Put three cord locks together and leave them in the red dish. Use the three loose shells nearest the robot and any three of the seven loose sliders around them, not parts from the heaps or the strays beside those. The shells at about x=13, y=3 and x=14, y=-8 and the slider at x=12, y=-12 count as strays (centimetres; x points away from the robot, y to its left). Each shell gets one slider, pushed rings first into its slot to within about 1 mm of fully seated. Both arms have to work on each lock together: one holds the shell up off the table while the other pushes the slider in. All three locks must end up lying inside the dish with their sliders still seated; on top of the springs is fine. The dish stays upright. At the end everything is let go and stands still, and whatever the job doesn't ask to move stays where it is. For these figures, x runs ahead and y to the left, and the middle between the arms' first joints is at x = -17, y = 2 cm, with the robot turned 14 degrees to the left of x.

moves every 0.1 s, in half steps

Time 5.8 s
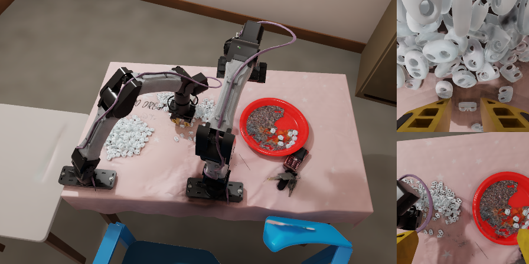C559 R530716433507588547599500486094 L479792435496600491596501471027

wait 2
L501500497
L503500497
L502500495
L502506495
L503510497
L502510499
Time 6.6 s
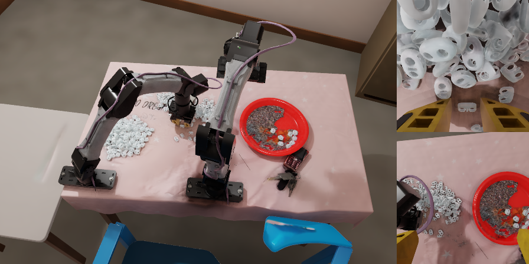C559 R530716433507588547599500486094 L479793435496600491596501471027

L502508499
L502508499
L502508499
L502506499
L502508499
L502506499500500500484
L502506499500500500484
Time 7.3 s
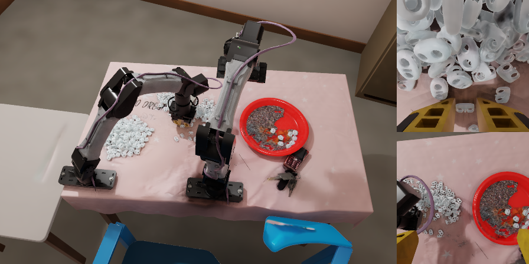C559 R530716433507588547599500486094 L480793434497600491596500471017

L497506499501500502492
L497506499
L496506500
L496506500
L495506498499500503506
L495506498
R489518496496488495500 L495502498
R481534491490474491500 L496498500
